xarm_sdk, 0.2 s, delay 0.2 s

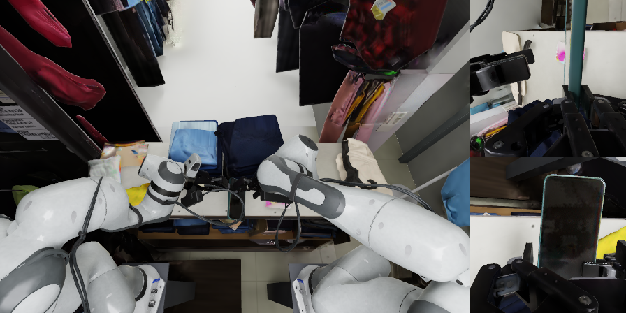R 293 -60 228, -18 52 -83, -7 84 54, 88. L 331 -8 208, -2 -82 -58, 6 57 -82, 15. Camera -6 -32 1081, 48 1 -88, 0 -100 -1
right.set_servo_cartesian([293.3, -59.9, 228.0, 146.9, -6.3, -171.0])
right.set_gripper_position(850)
left.set_servo_cartesian([330.5, -8.2, 208.3, -125.2, 2.0, 177.1])
left.set_gripper_position(146)

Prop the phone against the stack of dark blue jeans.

right.set_servo_cartesian([302.8, -105.1, 236.8, 152.0, 0.0, -156.4])
left.set_servo_cartesian([327.4, 14.0, 187.1, -134.9, 8.6, 164.8])
left.set_gripper_position(3)
